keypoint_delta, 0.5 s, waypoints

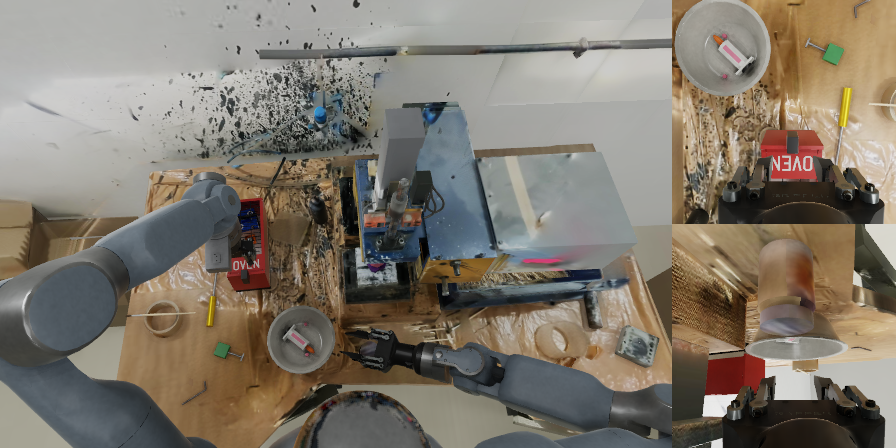R 31 1071 253, -89 38 27, -30 -1 -96, 42. L -217 967 409, -1 100 7, -99 0 -11, 45. Camera 1187, 0 88 47, 100 -1 0

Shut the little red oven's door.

R500500500501500504499500495 L499495493495499498504500498
